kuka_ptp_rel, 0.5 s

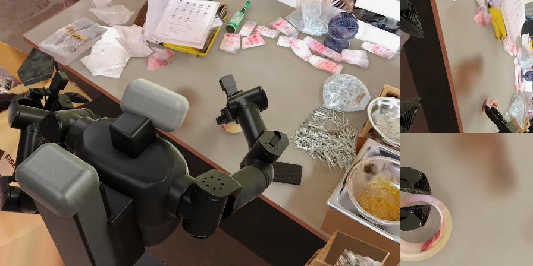R joints -69 -6 73 -58 -45 53 20, 585 85 42, 27 46 -85, 87 -50 0, 16. L joints 32 8 60 -140 0 46 -78, 272 440 162, 75 -33 -58, -39 -92 1, 92. Camera -513 -576 1517, 52 37 -77, 58 -82 0

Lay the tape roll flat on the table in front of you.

R: PTP_REL {A1 0.67, A2 0.40, A3 0.37, A4 1.26, A5 0.46, A6 -1.27, A7 0.10}
R: GRIP(44.9)
